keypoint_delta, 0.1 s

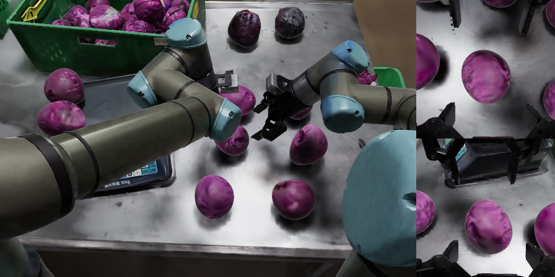R 108 725 528, -58 81 5, 10 0 100, 87. L -7 718 528, 17 98 0, 0 0 -100, 88. Camera 859, -3 83 56, 100 3 0

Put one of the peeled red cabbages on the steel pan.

R500500500501500505500500496 L500502500501499504499499495
